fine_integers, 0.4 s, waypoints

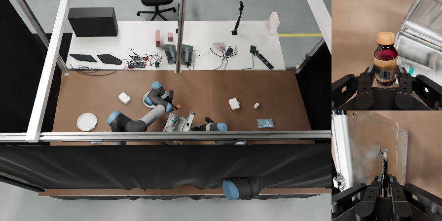R 247 -82 233, 24 65 -72, -25 -68 -69, 10. L 466 96 201, -25 -47 -85, -97 7 24, 38. Camera -493 146 2055, 45 0 -89, 1 -100 0
24659,-8187,23275,-23482,4254,-1668,1026,46576,9578,20051,18256,-18488,2288,3780

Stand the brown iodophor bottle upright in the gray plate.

24661,-8185,23277,-23480,4259,-1653,0,58388,16946,12356,17015,-15321,7290,1693
